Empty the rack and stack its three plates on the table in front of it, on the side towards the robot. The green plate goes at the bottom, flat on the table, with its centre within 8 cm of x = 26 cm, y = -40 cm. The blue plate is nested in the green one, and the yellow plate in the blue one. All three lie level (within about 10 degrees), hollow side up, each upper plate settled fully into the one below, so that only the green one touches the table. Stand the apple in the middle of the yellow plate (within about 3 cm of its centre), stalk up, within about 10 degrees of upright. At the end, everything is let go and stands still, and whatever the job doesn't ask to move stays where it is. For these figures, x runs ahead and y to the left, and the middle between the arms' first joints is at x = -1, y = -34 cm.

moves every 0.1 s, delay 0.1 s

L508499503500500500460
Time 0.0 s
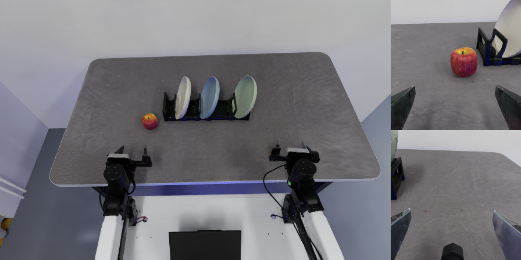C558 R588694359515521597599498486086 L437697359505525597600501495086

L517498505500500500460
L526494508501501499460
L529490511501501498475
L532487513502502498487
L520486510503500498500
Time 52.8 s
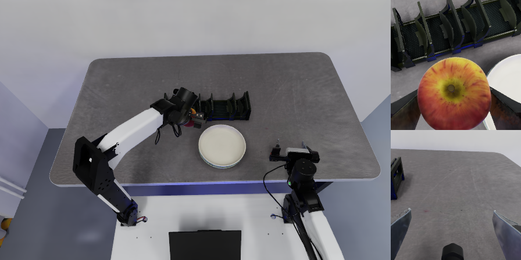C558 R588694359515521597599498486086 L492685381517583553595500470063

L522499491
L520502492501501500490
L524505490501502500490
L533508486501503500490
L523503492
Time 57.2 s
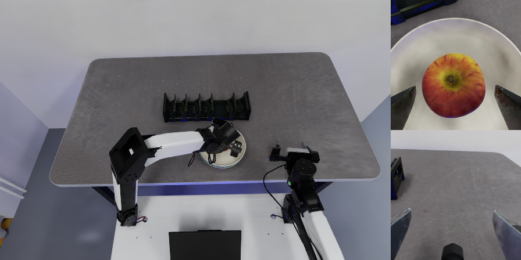C558 R588694359515521597599498486086 L524704365522583551592500460084

L491455482
L491462485
L492469487
L494484493
L496494496
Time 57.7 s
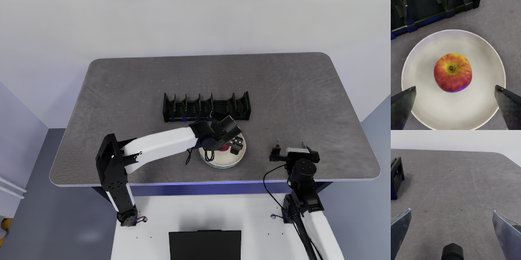C558 R588694359515521597599498486086 L521686359523582552592500460084

L498499499
hold
hold
hold
hold
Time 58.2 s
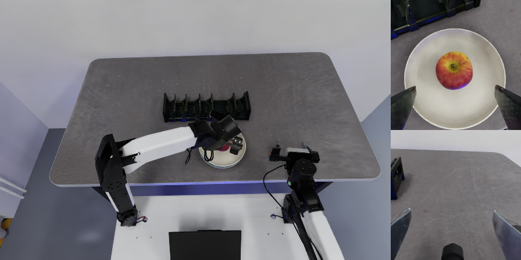C558 R588694359515521597599498486086 L521686358522583551592501460084

hold
hold
hold
hold
hold
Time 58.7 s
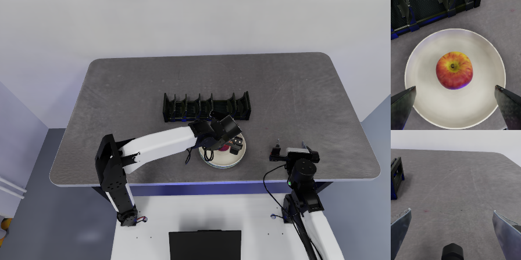C558 R588694359515521597599498486086 L521685358522583552592501460084

hold
hold
hold
hold
hold
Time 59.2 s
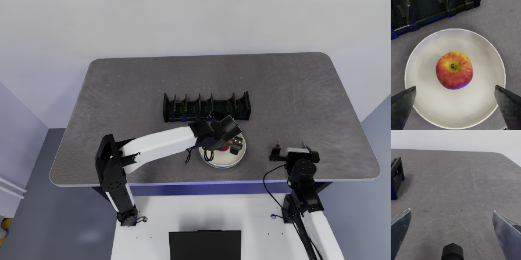C558 R588694359515521597599498486086 L521685358522583552592501460084

hold
hold
hold
hold
hold
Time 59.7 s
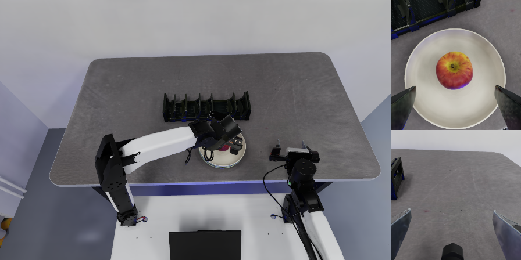C558 R588694359515521597599498486086 L521685358522583552592501460084

done
